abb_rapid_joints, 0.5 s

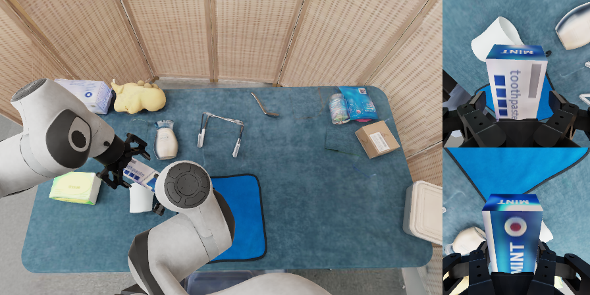R joints 10 0 38 -142 17 160 103, 362 162 206, 14 31 -94, -91 41 0, 51. L joints -7 -8 16 -141 -16 119 -94, 408 260 211, -18 -31 -93, 92 -40 -4, 85. Camera 241 -3 866, 36 4 -93, 7 -100 -2
T_ROB_R: MoveAbsJ [10.0,0.0,38.3,-141.6,16.9,160.1,103.2], vmax, fine, tool0;
T_ROB_R: g_MoveTo 50.6;
T_ROB_L: MoveAbsJ [-7.4,-7.9,16.2,-140.8,-16.0,119.1,-93.5], vmax, fine, tool0;
T_ROB_L: g_MoveTo 84.7;

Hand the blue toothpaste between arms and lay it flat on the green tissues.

T_ROB_R: g_MoveTo 10.9;
T_ROB_L: MoveAbsJ [-7.6,-8.5,16.1,-142.7,-16.5,122.1,-91.9], vmax, fine, tool0;
T_ROB_L: g_MoveTo 40.7;
